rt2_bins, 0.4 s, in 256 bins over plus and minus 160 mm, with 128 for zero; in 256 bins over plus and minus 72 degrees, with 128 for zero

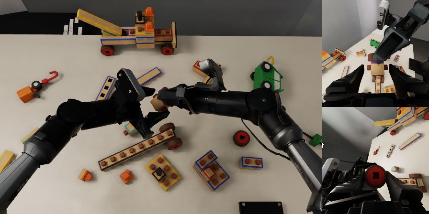R 324 -21 263, 30 86 -42, 20 -48 -85, 51. L 312 9 253, 39 -79 -48, -88 -47 6, 68. Camera 9 5 865, 43 -1 -90, 0 -100 1

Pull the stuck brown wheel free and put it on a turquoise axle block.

0 128 128 128 128 128 129 155 129 127 127 128 128 128 150
